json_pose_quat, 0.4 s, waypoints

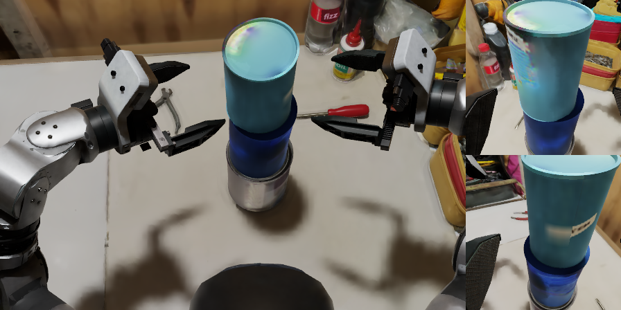R 330 -88 373, 34 90 -27, 94 -35 2, 82. L 325 64 373, 49 -84 -22, -87 -50 -1, 82. Camera 7 24 864, 44 0 -90, 0 -100 -1
{"right": {"position": [0.330, -0.088, 0.373], "rotation": [0.339, -0.651, -0.458, -0.502], "gripper": 0.082}, "left": {"position": [0.325, 0.064, 0.373], "rotation": [0.309, 0.676, -0.394, 0.541], "gripper": 0.082}}

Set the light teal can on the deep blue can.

{"right": {"position": [0.331, -0.100, 0.376], "rotation": [0.341, -0.653, -0.457, -0.498]}, "left": {"position": [0.319, 0.064, 0.379], "rotation": [0.310, 0.680, -0.393, 0.536]}}
